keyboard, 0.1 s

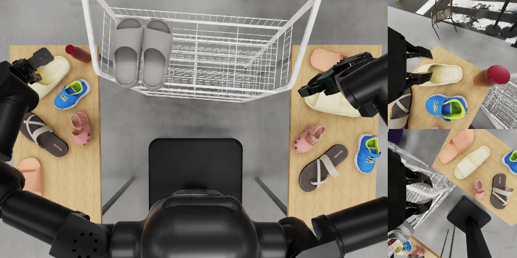R 364 913 83, -21 97 -6, -77 -21 -60, 35. L -639 1075 167, -29 93 22, 51 34 -79, 39. Camera 1109, -1 100 -6, 100 1 0

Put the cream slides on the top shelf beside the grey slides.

R> d12 f10 w3 q1 l1
